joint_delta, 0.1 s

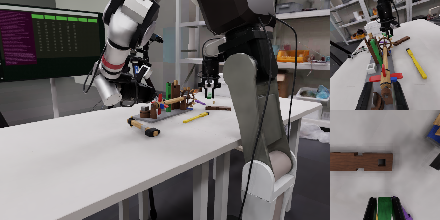R joints -28 -54 42 -95 134 -66 3, 264 -284 58, 0 1 -100, 82 58 0, 22. L joints -19 41 -34 -62 -37 -65 60, 243 140 127, 18 -96 -23, -96 -12 -25, 28. Camera -592 821 316, 72 -66 -24, -68 -74 0

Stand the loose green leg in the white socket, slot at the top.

R503499499498500499504488 L500500500500500500500499
